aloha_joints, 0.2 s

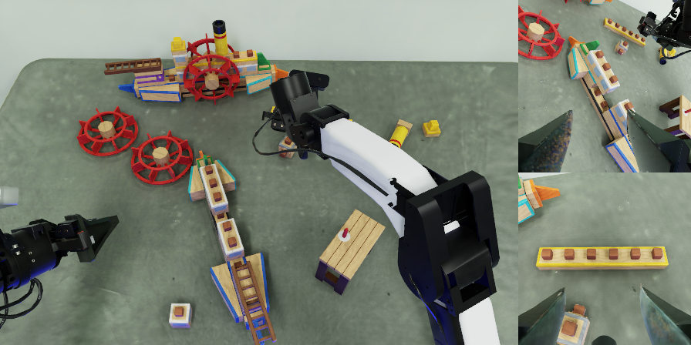R joints 27 132 112 -26 29 28, 580 -109 101, 74 -17 -66, -22 -97 0, 58. L joints 0 48 41 -28 31 -18, 275 212 208, 69 -51 -51, -20 -81 54, 43. Camera 5 -8 708, 58 0 -81, 1 -100 0
[0.003, 0.832, 0.717, -0.496, 0.544, -0.313, 0.49, 0.476, 2.310, 1.956, -0.448, 0.498, 0.496, 0.66]

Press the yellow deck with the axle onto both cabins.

[0.003, 0.832, 0.717, -0.496, 0.544, -0.313, 0.50, 0.467, 2.331, 1.973, -0.435, 0.486, 0.483, 0.67]
